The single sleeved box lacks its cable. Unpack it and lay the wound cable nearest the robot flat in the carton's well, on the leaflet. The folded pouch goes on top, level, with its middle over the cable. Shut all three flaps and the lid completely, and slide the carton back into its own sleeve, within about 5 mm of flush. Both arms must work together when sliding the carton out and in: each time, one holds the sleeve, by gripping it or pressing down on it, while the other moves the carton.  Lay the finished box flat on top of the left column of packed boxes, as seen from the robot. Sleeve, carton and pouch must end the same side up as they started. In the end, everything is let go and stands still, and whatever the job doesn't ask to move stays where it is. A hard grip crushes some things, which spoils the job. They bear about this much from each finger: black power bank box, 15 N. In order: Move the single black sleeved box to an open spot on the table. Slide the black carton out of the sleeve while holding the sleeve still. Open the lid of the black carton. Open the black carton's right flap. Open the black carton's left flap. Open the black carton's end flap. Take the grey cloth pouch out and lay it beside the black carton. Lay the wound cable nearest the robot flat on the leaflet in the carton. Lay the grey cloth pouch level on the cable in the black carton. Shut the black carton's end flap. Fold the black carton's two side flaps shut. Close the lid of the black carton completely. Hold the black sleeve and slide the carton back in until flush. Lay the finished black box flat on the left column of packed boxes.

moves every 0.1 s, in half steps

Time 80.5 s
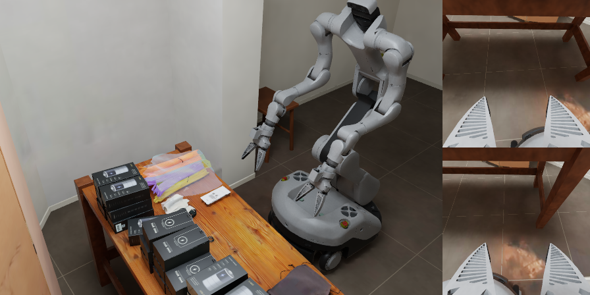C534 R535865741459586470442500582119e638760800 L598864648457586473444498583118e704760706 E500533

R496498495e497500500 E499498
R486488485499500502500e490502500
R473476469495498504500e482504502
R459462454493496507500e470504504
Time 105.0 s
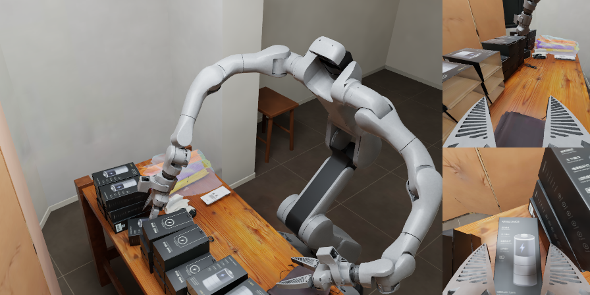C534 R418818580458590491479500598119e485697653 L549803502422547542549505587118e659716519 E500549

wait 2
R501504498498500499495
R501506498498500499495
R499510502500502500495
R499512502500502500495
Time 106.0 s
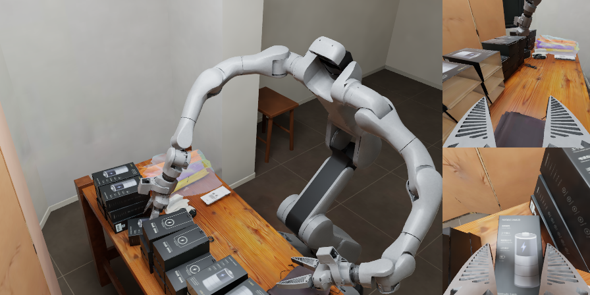C534 R418821580458590491480501598109e486701653 L549803502422547542549505587118e659716519 E500549

R499510502
R500508500
R500506500
R500506500
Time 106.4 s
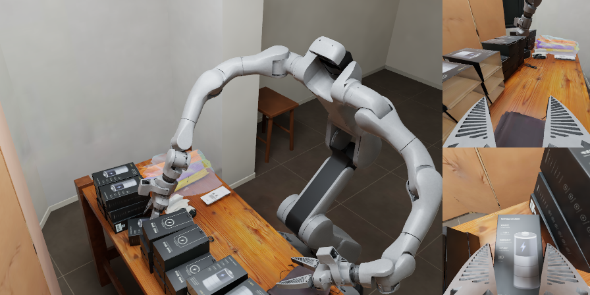C534 R418822580458590491480501598109e486702653 L549803502422547542549505587118e659716519 E500549

R500506500
R499506502
R497506501e504516501
R497506501e504516501
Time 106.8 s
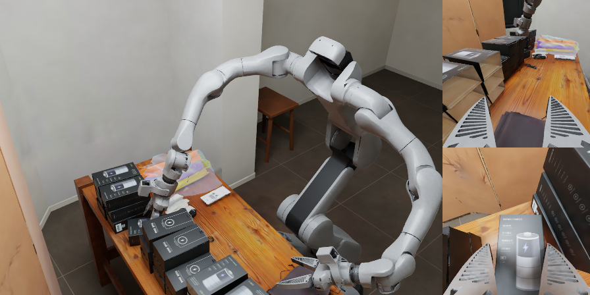C534 R418823579458590490480501598109e487703653 L549803502422547542549505587118e659716519 E500549

R500510510
R500506507
R498504503
R498506503
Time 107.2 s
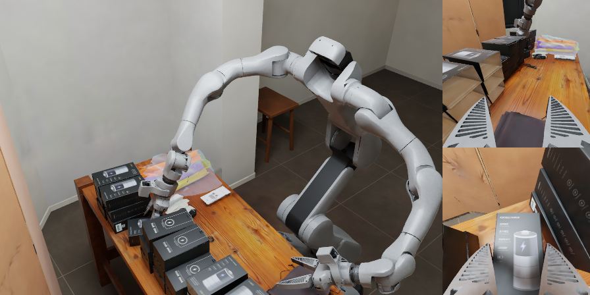C534 R418824580458590491480501598109e487704653 L549803502422547542549505587118e659716519 E500549

R499506502
R500506500
hold
hold
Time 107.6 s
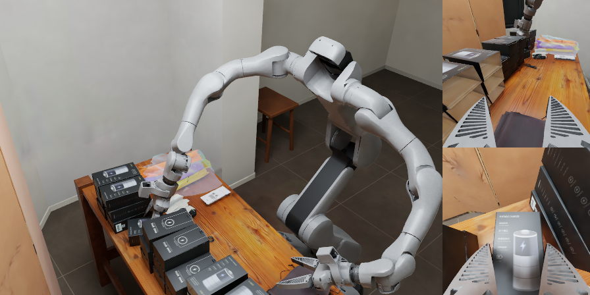C534 R418825580458590491480501598109e487705653 L549803502422547542549505587118e659716519 E500549

R497500501502500501495
R497500501502500501495
R499500502500500500495
hold
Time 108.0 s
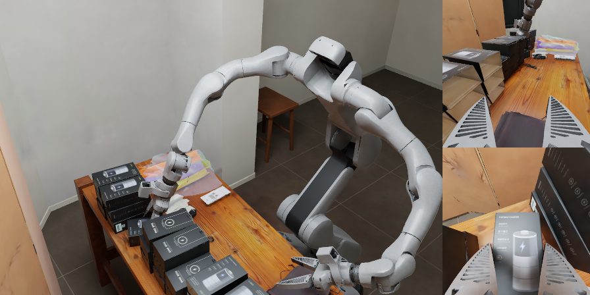C534 R418825579458590491480500598103e487705652 L549803502422547542549505587118e659716519 E500549

hold
hold
R502500501501500498495
R500500500501500498495
R500500500500500500495
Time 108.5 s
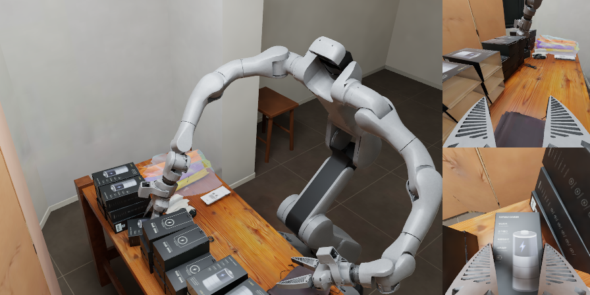C534 R418825580458590491480500598102e487705652 L549803502422547542549505587118e659716519 E500549

R500500500500500500508
hold
hold
hold
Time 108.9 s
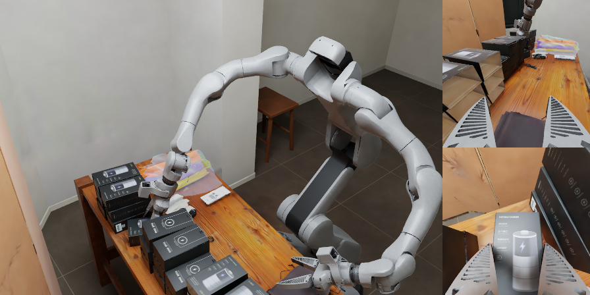C534 R418825580458590491480500598102e487705652 L549803502422547542549505587118e659716519 E500549

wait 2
R500496500
R503490499
R503484499
R498482499
R497476501
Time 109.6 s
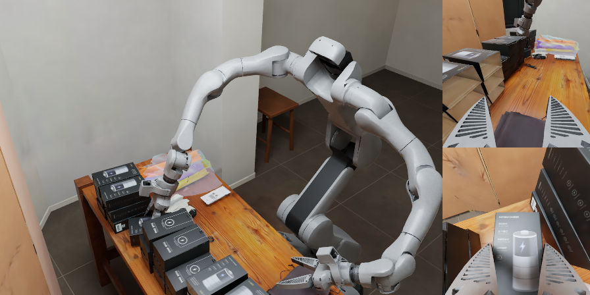C534 R419822580459591491479500598102e486703653 L549803502422547542549505587118e659716519 E500549

R500470500
R500466500
R500466500
R497474501
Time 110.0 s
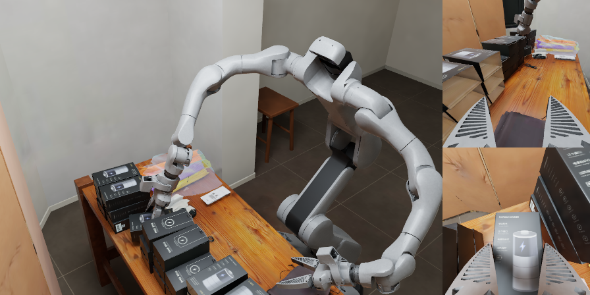C534 R421817580459591491479500598102e485699656 L549803502422547542549505587118e659716519 E500549

R498474499
R500470500
R501466498
R501466498
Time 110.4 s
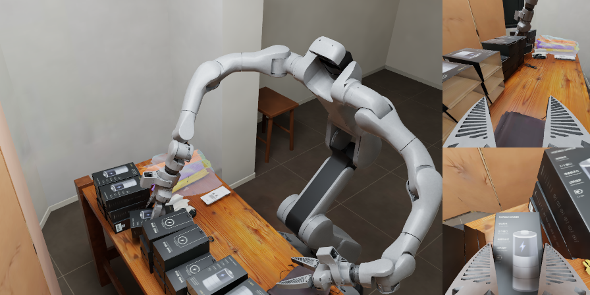C534 R422812580459591492479500598102e484696658 L549803502422547542549505587118e659716519 E500549

R500474500
R497486498
R495494497
R497496498
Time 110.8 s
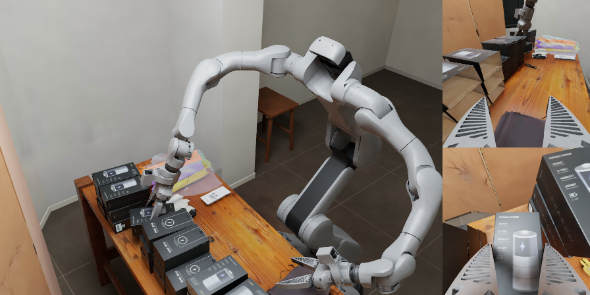C534 R422810580459591491479500598102e484694659 L549803502422547542549505587118e659716519 E500549

R496496499
R495496497
R497498498
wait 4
R501500503500498500500e499498504
R505500511502490501500e498494518
R513502523505478503500e495490535
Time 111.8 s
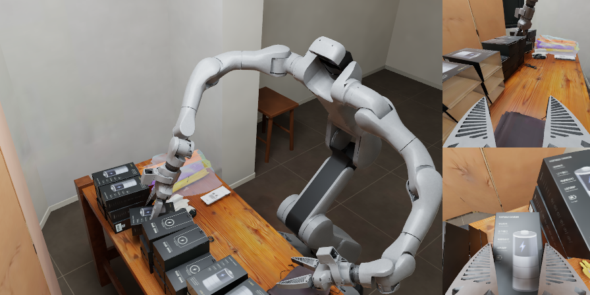C534 R422809581458590490475499597102e483693661 L549803502422547542549505587118e659716519 E500549

R527508538506466502500e495486554
R545508545507460500500e496482570
R563508553507454497500e501480580
R585508556505450496500e507480589
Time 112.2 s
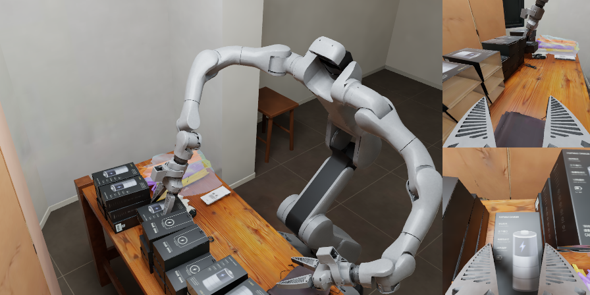C534 R433811589462591481447495584102e483690675 L549803502422547542549505587118e659716519 E500549

R606506558503448495500e515482595
R623500550502448494500e522486595
R632492544500450493500e529490590
R636488534497452493500e534494586
